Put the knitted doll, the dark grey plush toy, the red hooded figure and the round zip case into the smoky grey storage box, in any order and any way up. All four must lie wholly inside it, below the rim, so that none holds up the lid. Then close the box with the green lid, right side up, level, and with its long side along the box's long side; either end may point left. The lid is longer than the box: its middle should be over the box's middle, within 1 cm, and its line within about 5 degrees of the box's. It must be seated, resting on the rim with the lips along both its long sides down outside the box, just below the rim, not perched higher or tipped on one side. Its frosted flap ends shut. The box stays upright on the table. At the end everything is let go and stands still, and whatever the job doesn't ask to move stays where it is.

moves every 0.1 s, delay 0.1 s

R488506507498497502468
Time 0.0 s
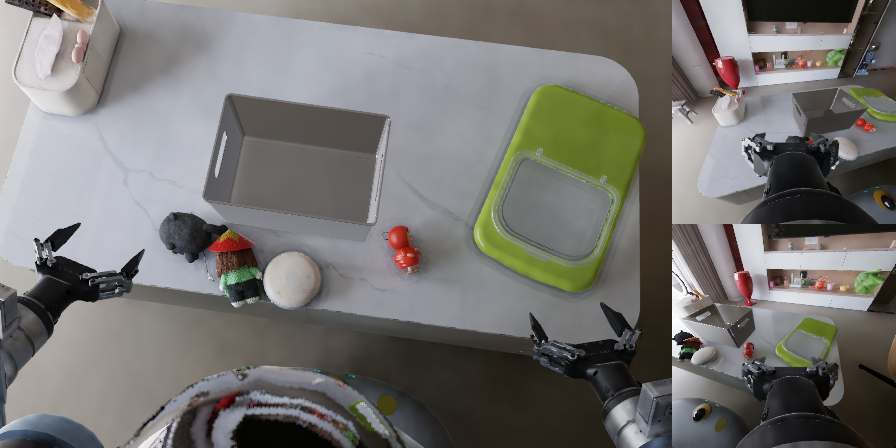C573 R581724288487561578599501515103e554680146 L419720313530558575592502462104e413685168

R476512514496494503468
R470514518495492504476e538505513
R480509511497495503493e531498508
R481510511496497501500
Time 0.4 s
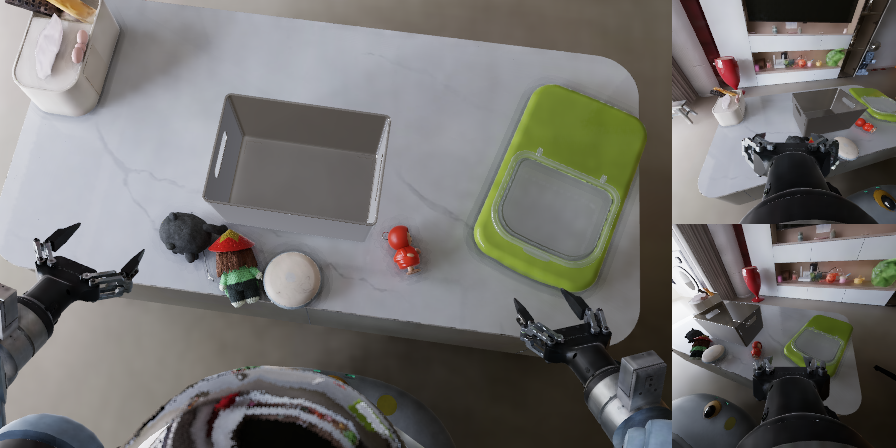C573 R572728293479564574597506522072e565682150 L419720313530558575592502462104e413685168

R475514514494499501500
R468512520494498502500
R477511508494497501500e568469520
R479513506494498499500e560474530
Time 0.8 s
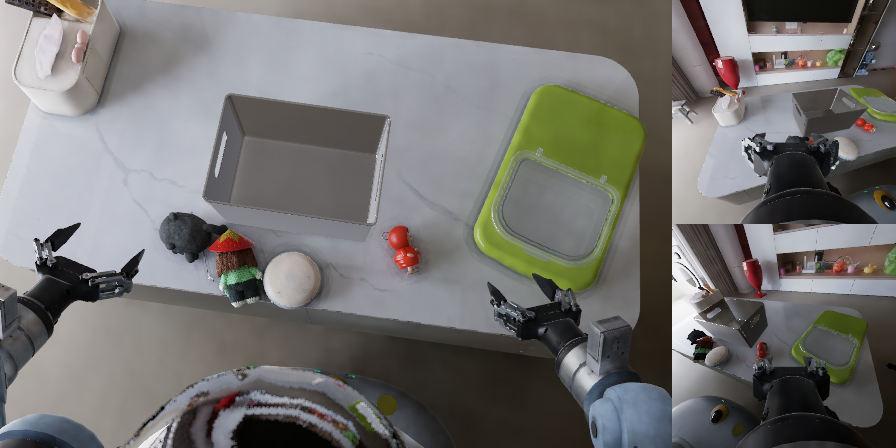C573 R563732299477569569597510522072e585677157 L419720313530558575592502462104e413685168

R475515512492500498500
R467514515491499498500
R478507511496499499500
R478508510495500499500
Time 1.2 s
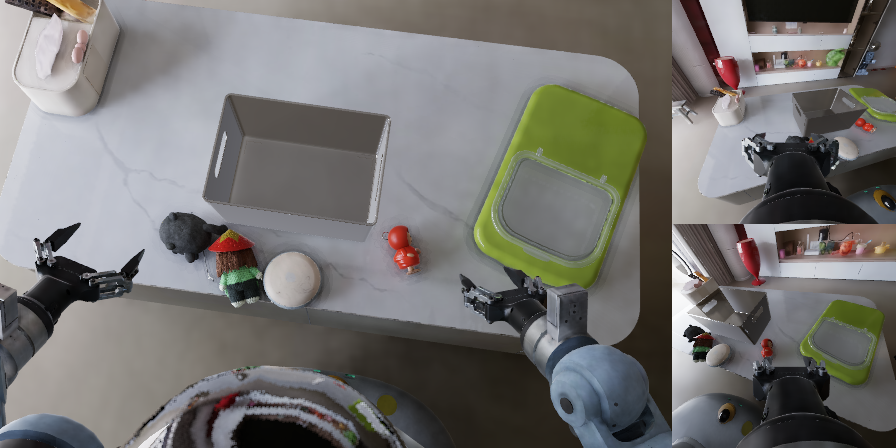C573 R554738304479576561597511520072e608671175 L419720313530558575592502462104e413685168

R474513512491503499500e528505565
R470514517490502499500e524510576
R481508513494501499500
R482508514493498496500
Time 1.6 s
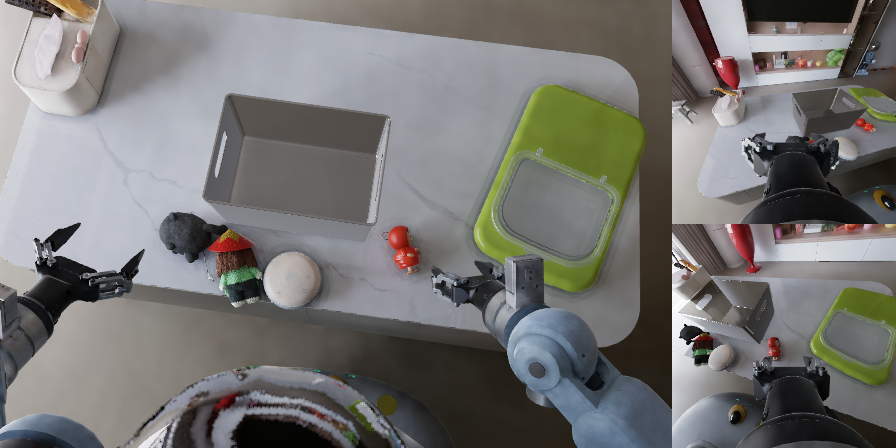C573 R545743307481583553598513515072e616673195 L419720313530558575592502462104e413685168

R478511513490497495500e509500574
R480507517492496495500e506497571
R485506515493495494500
R487506512493494493500
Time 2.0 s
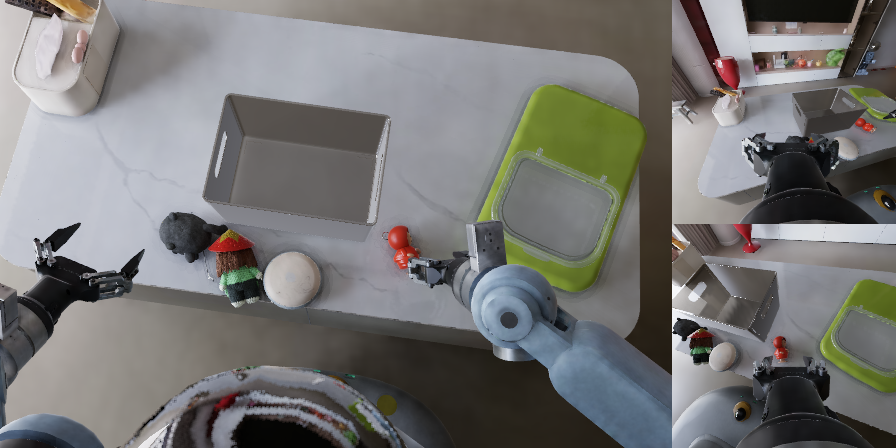C573 R536747311484590540598509518072e618674222 L419720313530558575592502462104e413685168

R490505511493494494500e499482556
R495503509496496495500e500483539
R498502508497496495500
R494503504496496496500
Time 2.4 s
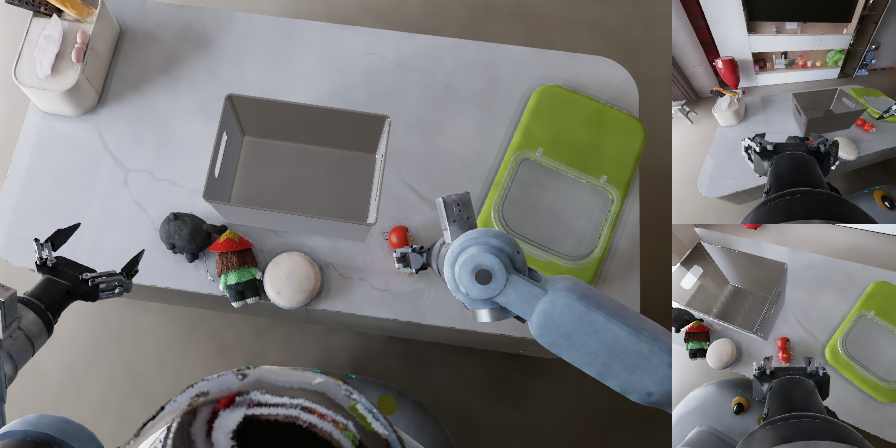C573 R532749314489594531597504524072e617670241 L419720313530558575592502462104e413685168

R496502506497497497500
R497502505497497497500e497486524
R497503504497497497500e496485524
R496502506498497497500
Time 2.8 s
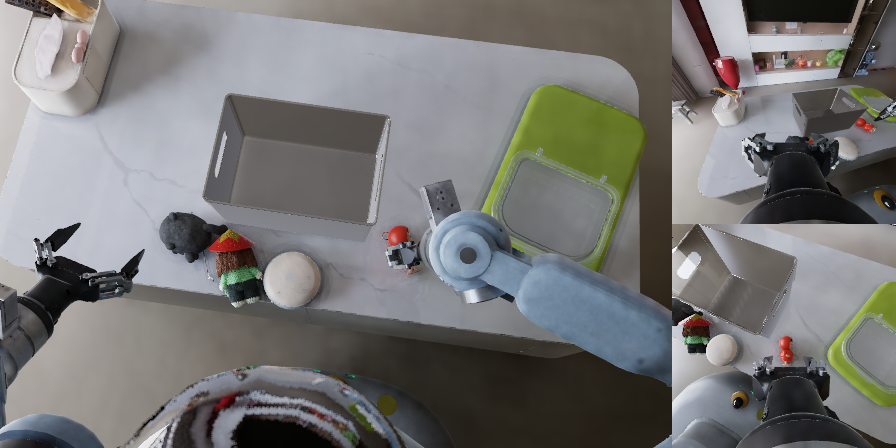C573 R531750315491596526596502528072e616666249 L419720313530558575592502462104e413685168

R497502505497498497500
R498501503
R501500503
Re501490505
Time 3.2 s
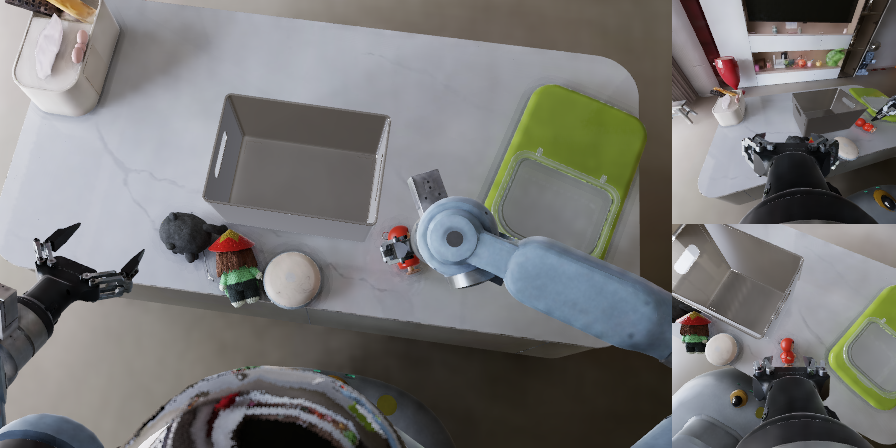C573 R529750316493597522595499531072e614663256 L419720313530558575592502462104e413685168

Re501490505
R502500502
hold
hold
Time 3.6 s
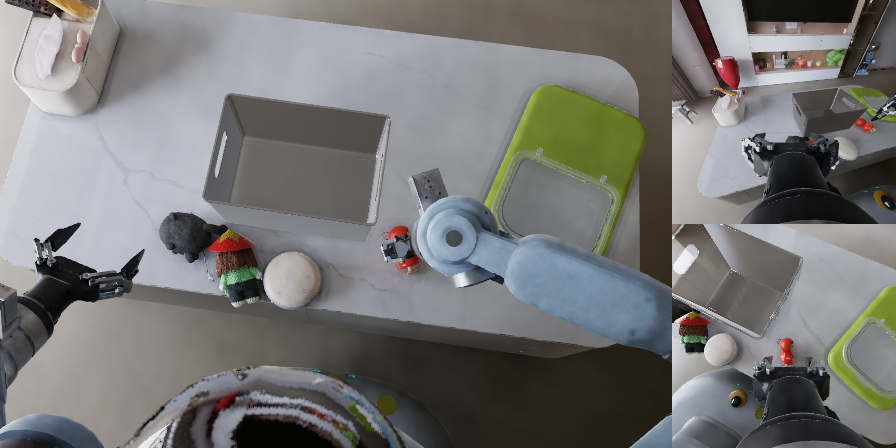C573 R529750317494597522595499531072e614661258 L419720313530558575592502462104e413685168

hold
hold
hold
hold
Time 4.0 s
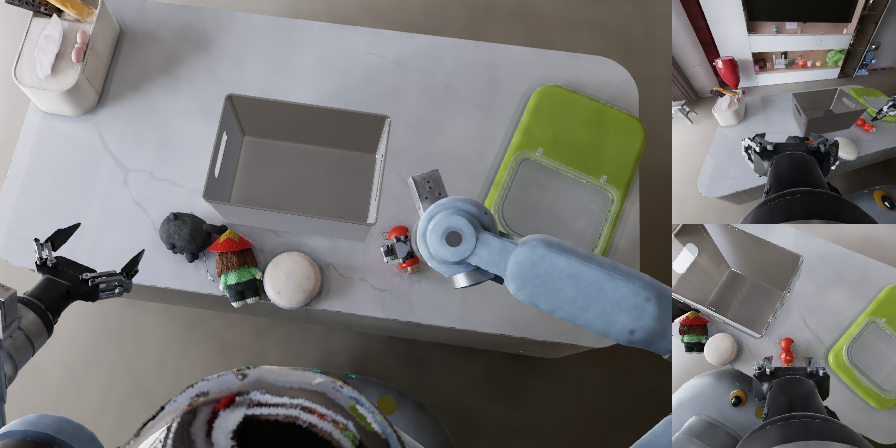C573 R529751316494597522595499531072e614661258 L419720313530558575592502462104e413685168

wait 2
R498514504
R496528508
R496535505
R498533504e492500513
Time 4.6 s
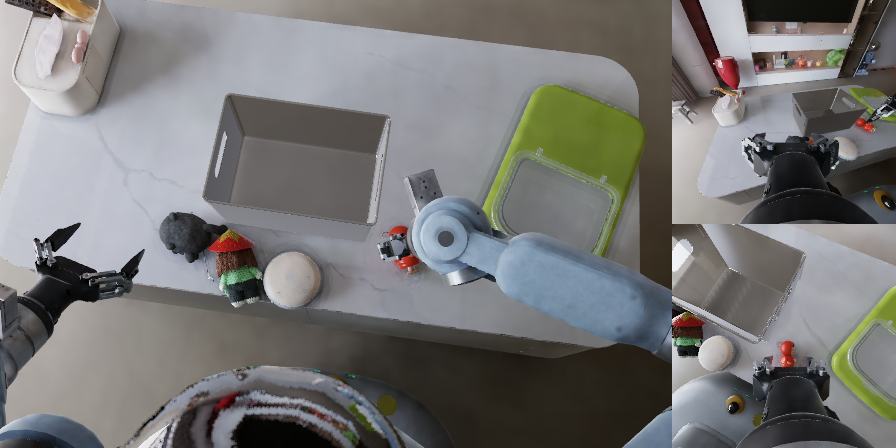C573 R528757319493597523595499531072e612663260 L419720313530558575592502462104e413685168

R499528504e493493515
R502522506
R501512504500500499460
R500505500500500500460
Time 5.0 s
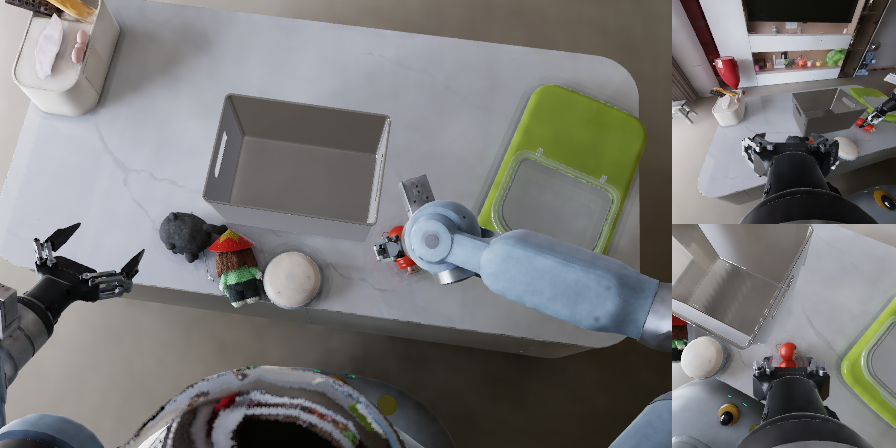C573 R528766321493597522595499531072e609663263 L419720313530558575592502462104e413685168

R499502498500500500460
R500501497500500500460e500497502
R500501497499500500460e500497502
R500501497499499500460
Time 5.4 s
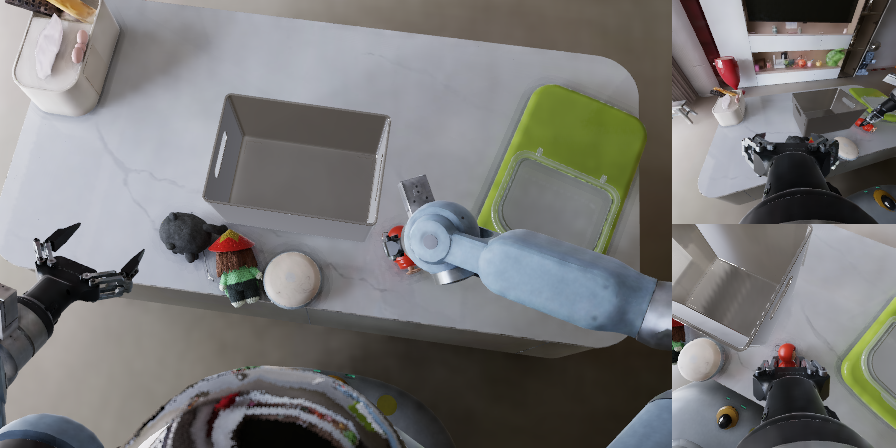C573 R528767322494597523595499531040e609663264 L419720313530558575592502462104e413685168

R500501498500500500460
R500484499
R500467498
R498450504e508468507
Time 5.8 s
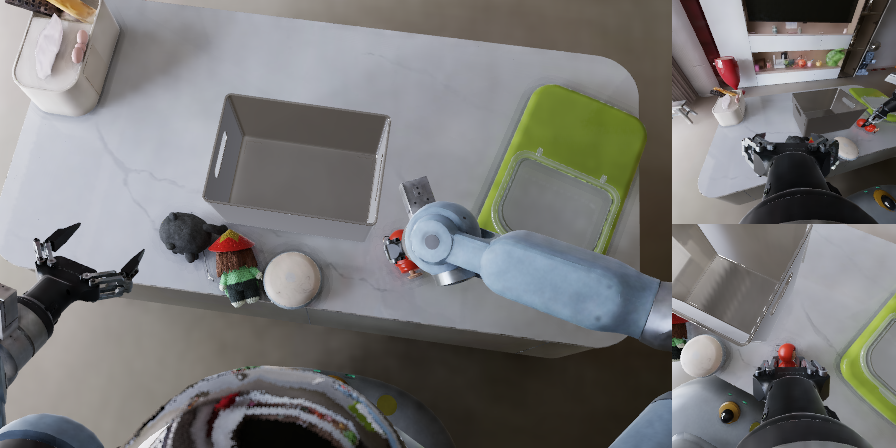C573 R528764320494598521595499530040e610661264 L419720313530558575592502462104e413685168

R497446505501500501490e507463509
R499445505502501500490
R500446504502502500490
R498446503502502500490
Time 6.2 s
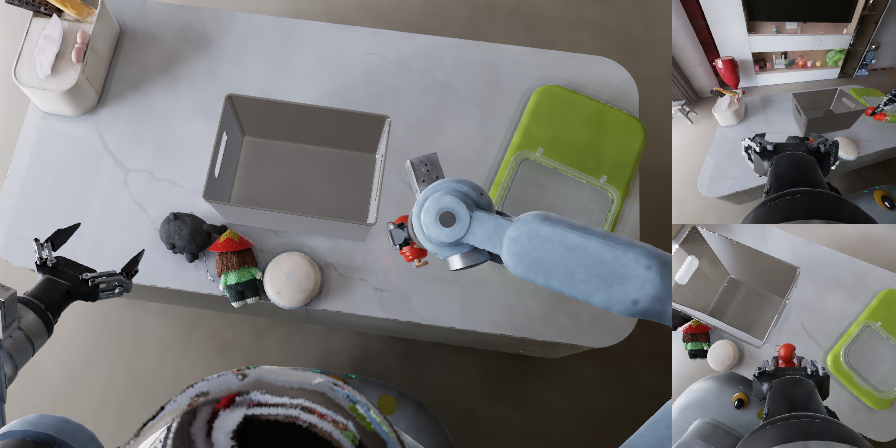C573 R528745320494598521596499528040e613650266 L419720313530558575592502462104e413685168

R498445505502502500490e503461507
R498466504e501470506
R501486505
hold
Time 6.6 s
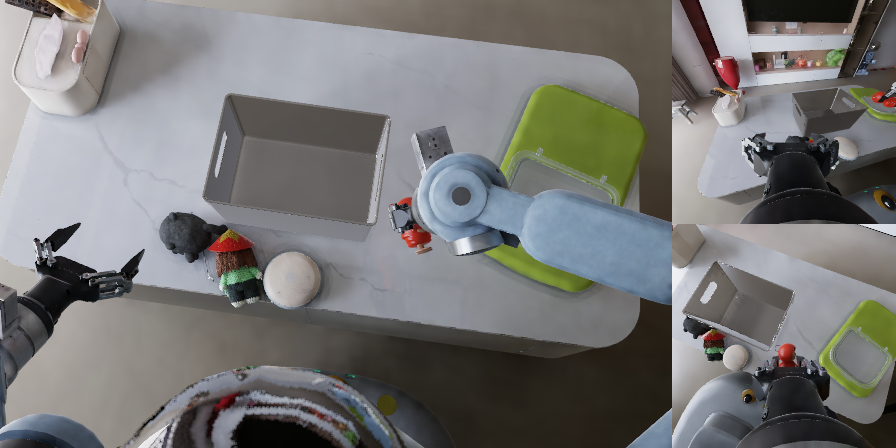C573 R528729321495597523597499526040e614640267 L419720313530558575592502462104e413685168

hold
R500498501
R500498501
hold
hold
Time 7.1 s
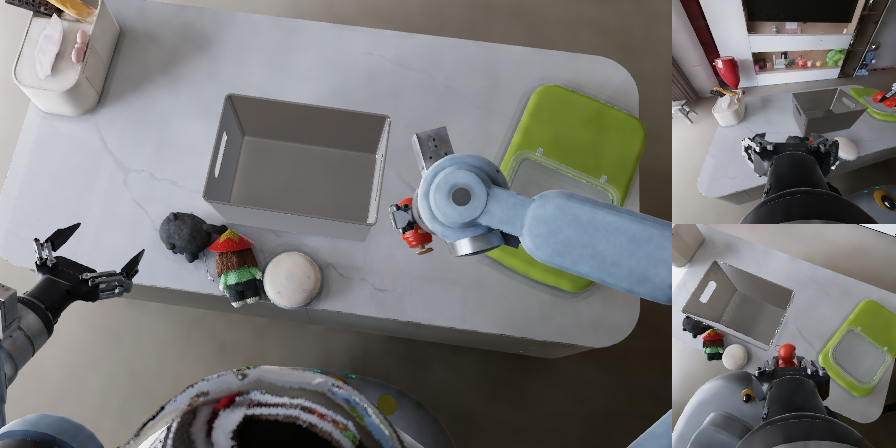C573 R528729321495597523597499526040e614639268 L419720313530558575592502462104e413685168

hold
R488495507500501501490
R475491515500503502490
R470488521501503502490e477486530
R472492522e475483529
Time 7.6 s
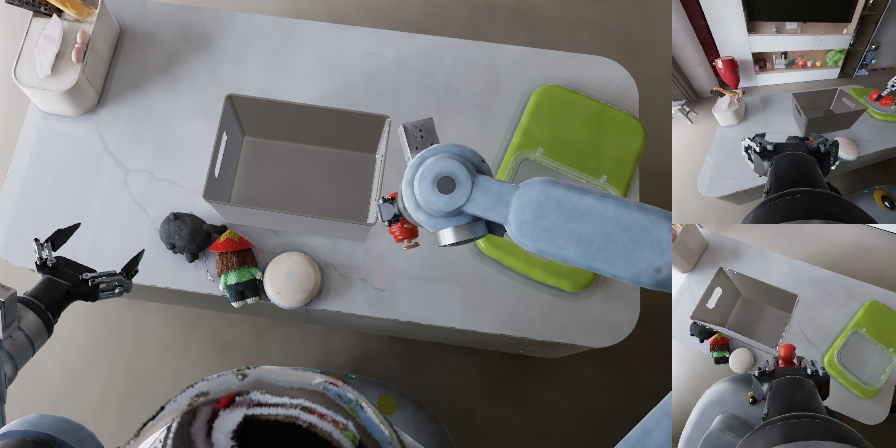C573 R521727323493597522597501524040e610638273 L419720313530558575592502462104e413685168

R472495522500501500490
R471498520499501501490
R471498522499502502490
R471499523e472493523
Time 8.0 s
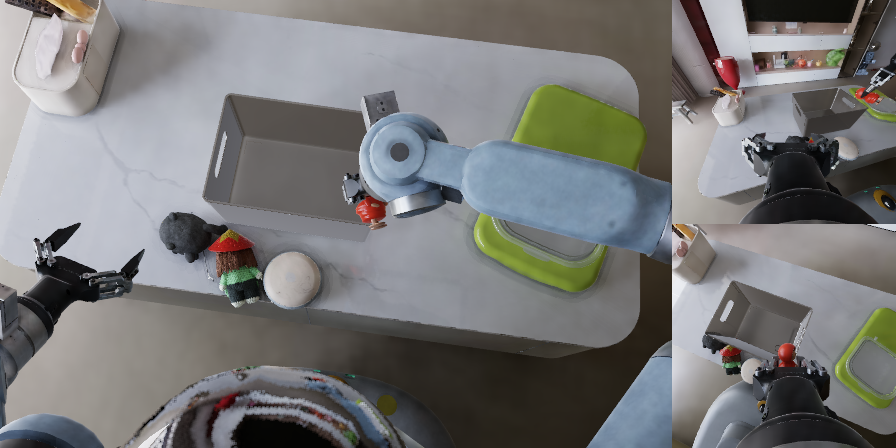C573 R509725331492597522597503523040e599635284 L419720313530558575592502462104e413685168

R471500522499501501490e471493522
R472501522499501501490
R471503522499502502490
R470503520499502502490
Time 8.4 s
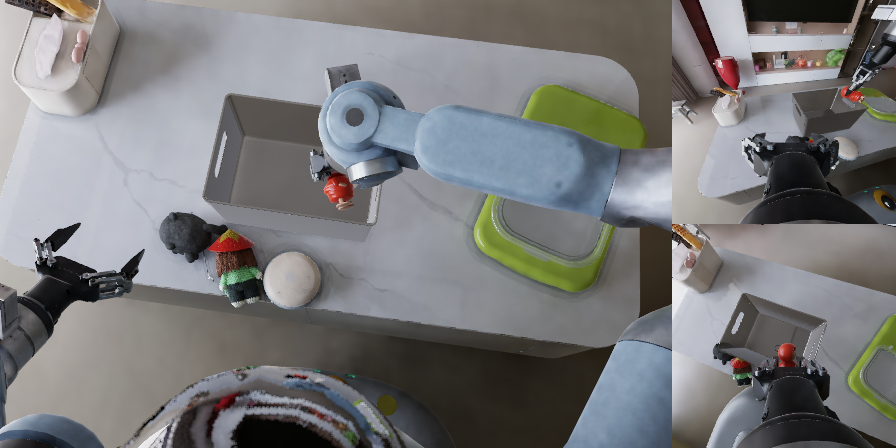C573 R497725339490597520598506521040e588634292 L419720313530558575592502462104e413685168

R474514516498502501490
R477523514498502501490
R482527511498502500490
R491531505
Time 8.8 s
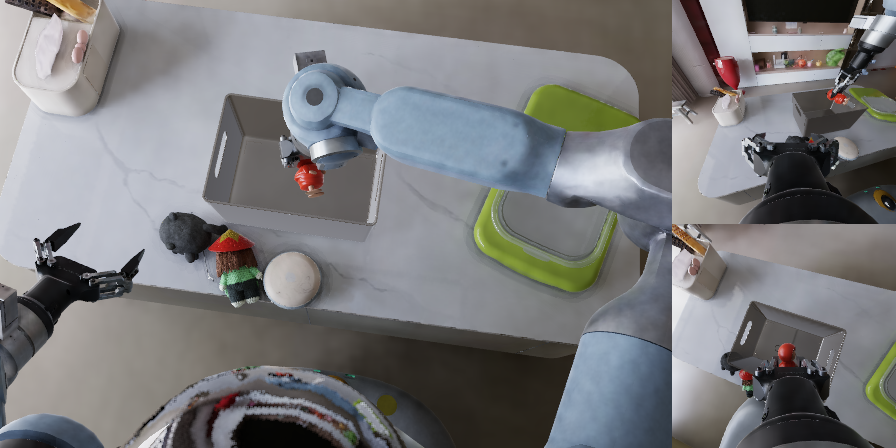C573 R486730345489598519598508519040e578638297 L419720313530558575592502462104e413685168

R497535501
R501539497e496531497
R499538496e495531496
R498538495
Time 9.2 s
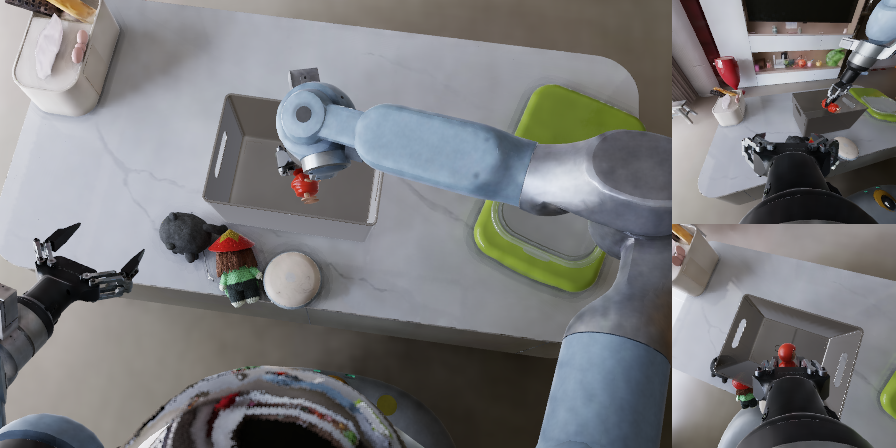C573 R485743346489598519598507519040e574646297 L419720313530558575592502462104e413685168

R499535496
R501524497
R501519497
R499518499
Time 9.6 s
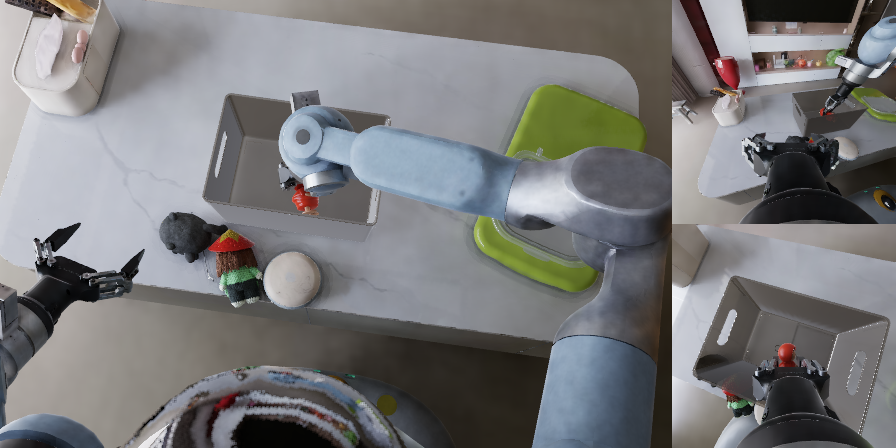C573 R484755345489598518598508518040e573653296 L419720313530558575592502462104e413685168

R500520497
R500516498
R500512499
R500510499
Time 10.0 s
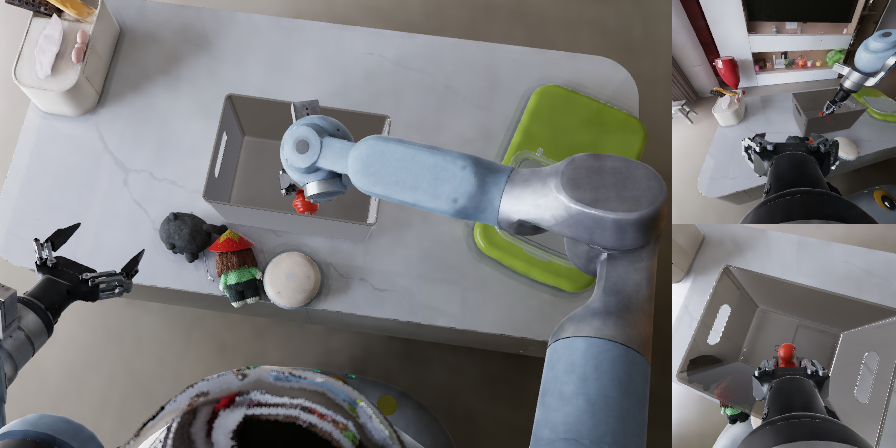C573 R484761344489598518598508518040e572656296 L419720313530558575592502462104e413685168

R500509499
R500508499
R499508498
R500508499
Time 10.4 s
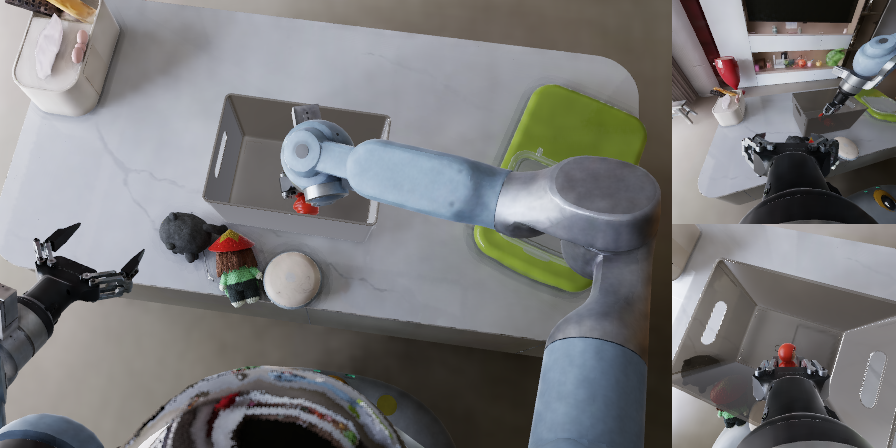C573 R484763344489598518598508518040e571657296 L419720313530558575592502462104e413685168

R500508499
R500505499500501500516e497498502
R499503499500500500516e497497502
R500500501500500499515
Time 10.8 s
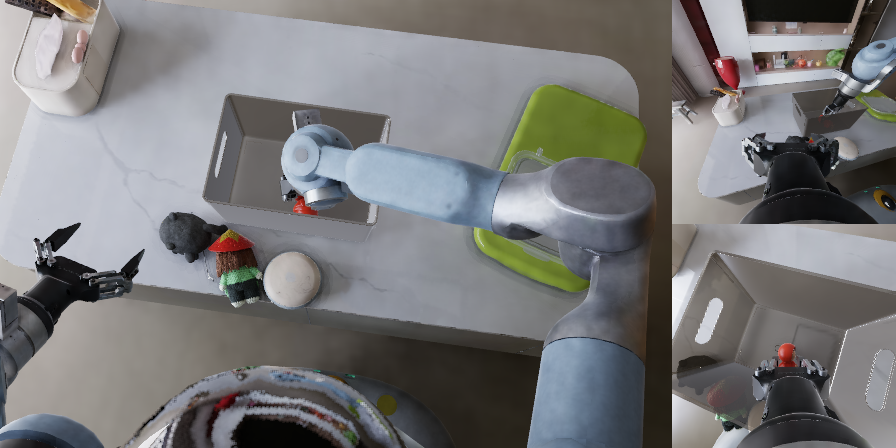C573 R484766344489598518598508518045e570658296 L419720313530558575592502462104e413685168

R500500500500500500505
hold
hold
hold
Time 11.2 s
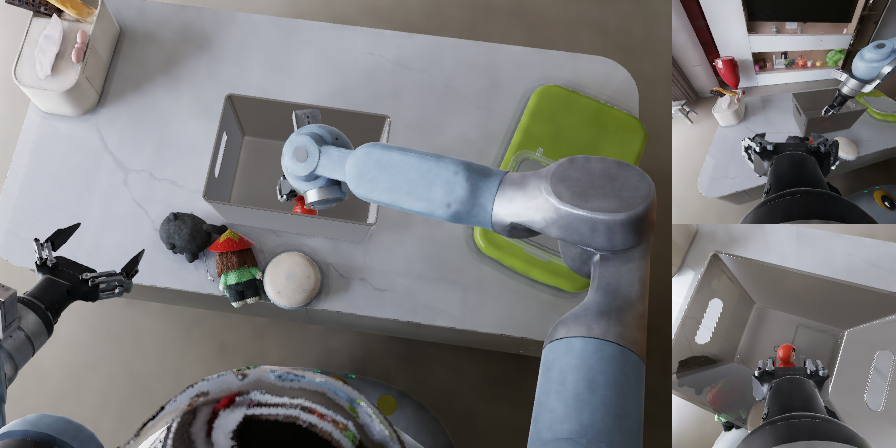C573 R484766344489598518598508518054e570657296 L419720313530558575592502462104e412685168

hold
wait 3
R499485500 L506504499498501496486
R499470501 L513509499495501491486
R499459505 L515512499494502490490e477495506
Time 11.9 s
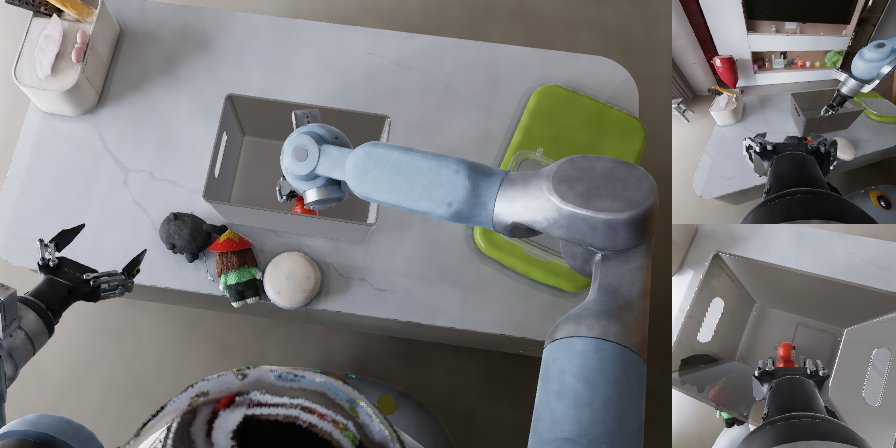C573 R484763343489598517598508517054e571656296 L421721313533559574592497461097e411685168

R500474504 L509507500496501494500e474487502
R500476503 L506510497494500495500
R501470501 L510510497492498493500
R500459506 L512509499492498492500e462479506
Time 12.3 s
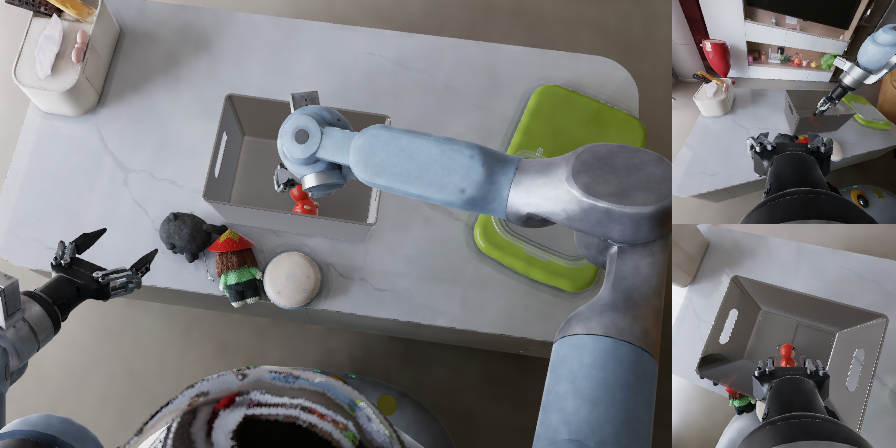C573 R484751344489598517598508517054e573651297 L425724312540560569591484462091e404682170

R500474504 L508507498495500496500
R502476503e505494499 L506510496493499497500
R504470501e507491499 L508508498491496494500e461472511
R501462503501499501500 L510510496490497494500
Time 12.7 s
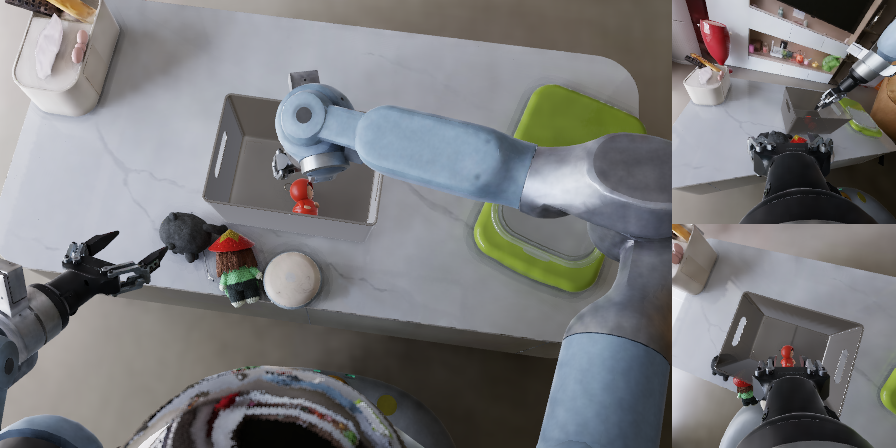C573 R485740344489598518598508517054e576645297 L428726313543563565590473467091e391675174

R512466504503497500500 L511511496489496496500
R525473503504496500500 L512511497488495496500e462476524
R528478502504497500500 L513509497490497497500
R529486501502498500500 L512508498490496499500
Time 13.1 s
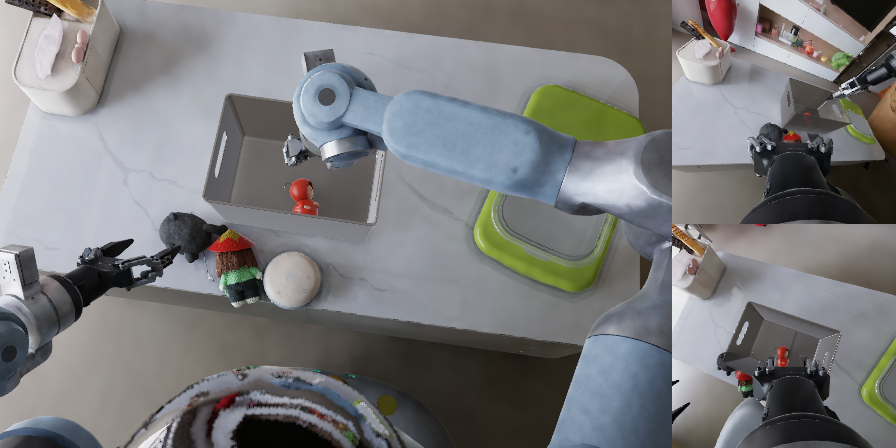C573 R491728346489597521597507521054e583640294 L432730312543569558590462479091e376666182

R532492500 L513507499490496500500e474490531
R538496501501499499500e528487483 L515506500490497500500e475493535
R522498500e516486491 L509504500494499500500
R522498500500500500500 L510503501494499502500
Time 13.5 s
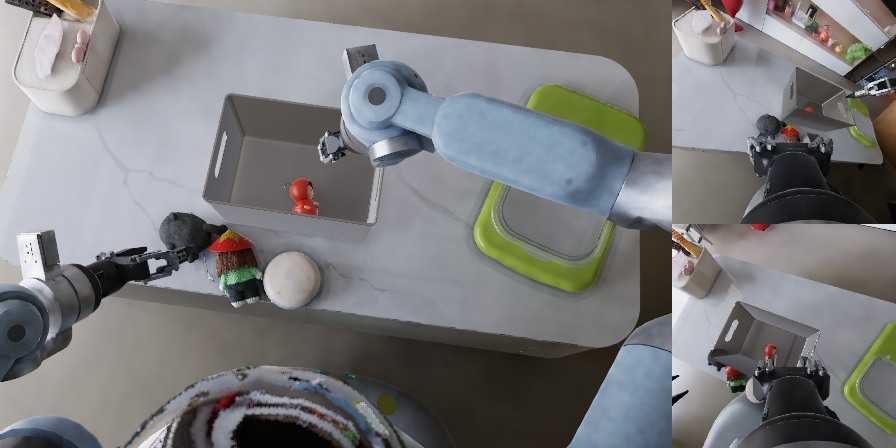C573 R504725346488597522597506523054e593636288 L437733311540577550591459490091e367663194

R530498499 L512507499491498503500e476488542
R541499502499502500500 L516506500491499503500e469478557
R522499500 L508505498494500503500
R522499500500502500500e511485490 L509506498494500504500
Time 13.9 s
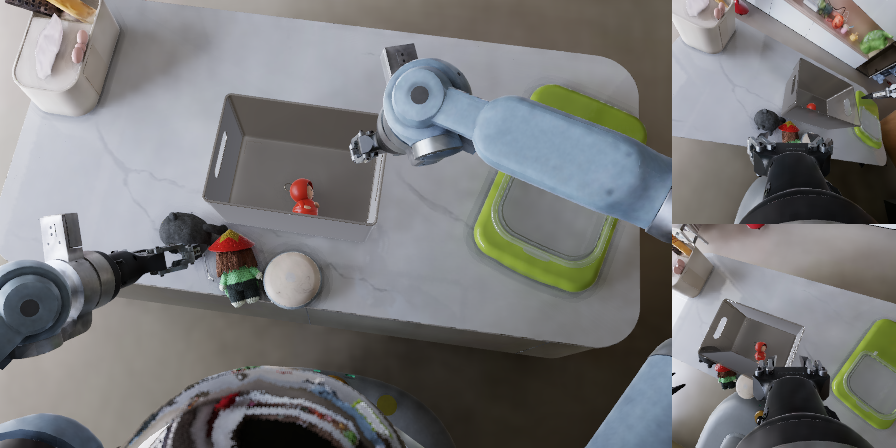C573 R515725345488597521597507522054e601633283 L441736311536583542592462498091e359658210

R530498500e515482486 L512508497492498505500e481471564
R542498502500502499500 L515508498491498506500e483466578
R524499501 L507506497494500505500
R522499500 L507505501496498504500
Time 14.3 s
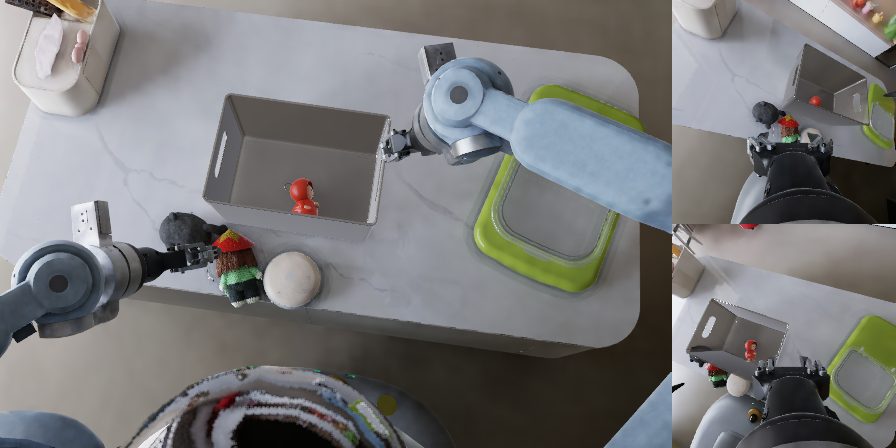C573 R526725345488597521598507520054e606629277 L445739309529590533595468504091e354652231

R529498500499501500500e511480486 L510509499494494505500
R540498501e511465484 L518509500494493505500
R526497503 L514504502497497502500
R528498502 L513504502497496503500e516529519
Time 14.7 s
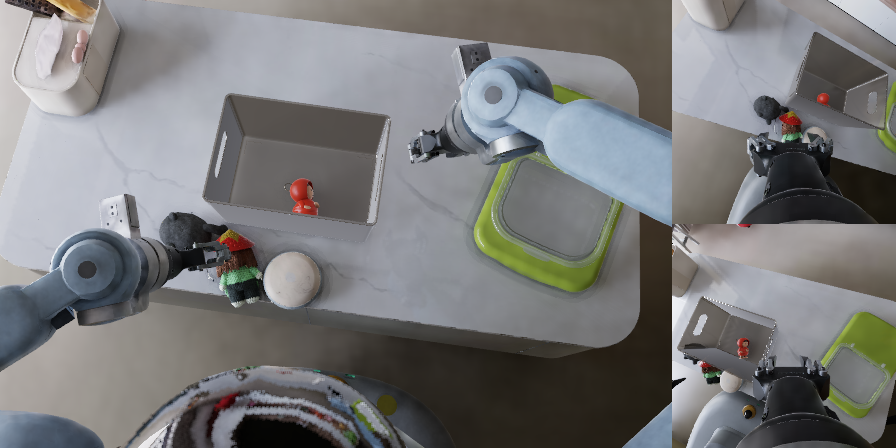C573 R536725345488597520598508519054e610622272 L448743309520594528596476513091e360668237

R531499500500501500500e502468489 L510508500496493507500e522535526
R540498502 L517508499496494506500
R528497503 L511505501498496504500
R522498502499501499500e496478496 L508504501498497504500e510508523
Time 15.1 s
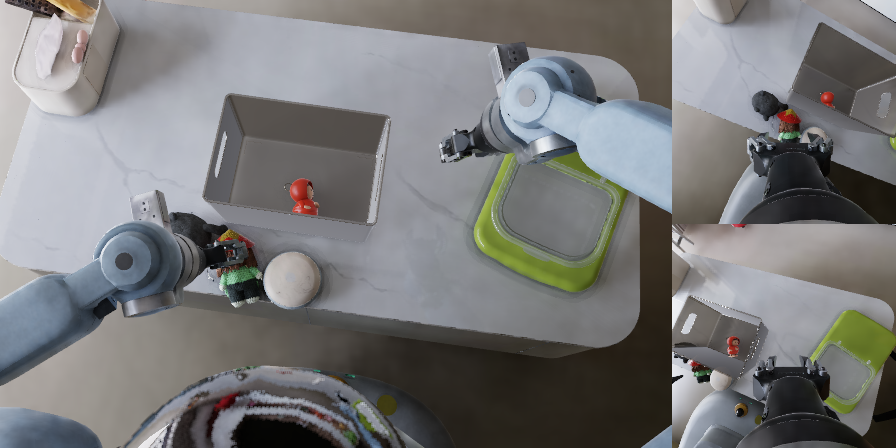C573 R548725345488597520598508519054e611612268 L452746308510597524596485522091e367679245

R519499501e493475499 L506504500498496505500e502489537
R522497504 L506504501498497504500
R518498502 L502503502499499504500
R514499501e495485499 L501503502499499504500e500482531
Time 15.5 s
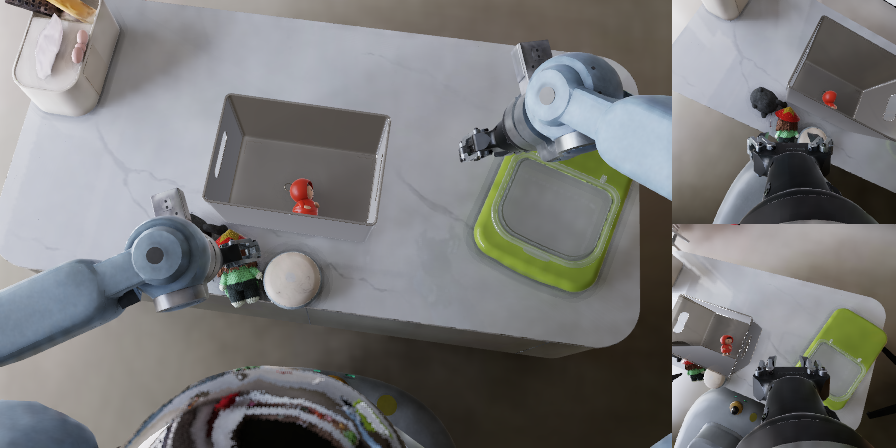C573 R554724345489598519598507519054e610605267 L455747308504598521596490527091e369678257

R512499501e492482501 L501502501499498503500e500483527
R511498502499501499500 L501501502
R509498502 L501501501500499502500
R507498503 L501502500e503490517
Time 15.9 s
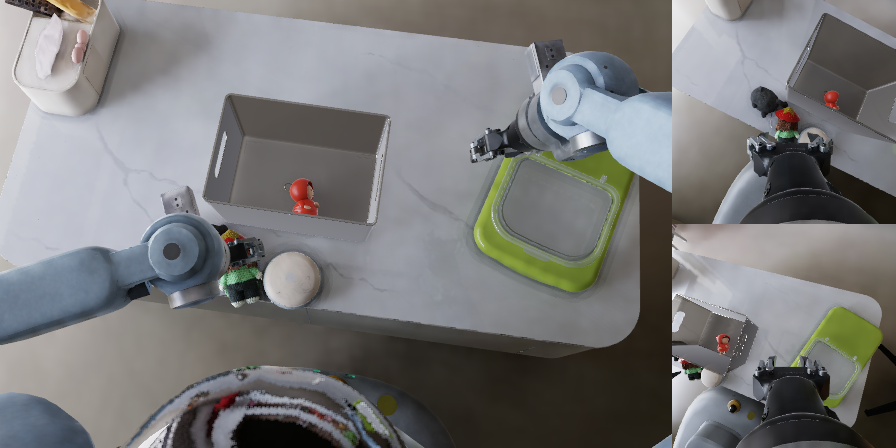C573 R558725345489598518598508518054e608601267 L456748308500598520595494529091e370674265

R507498502e489482503 L502501501499499502500
R508499501e486477504 L500501501
R508498502
R506499501 Le500491509
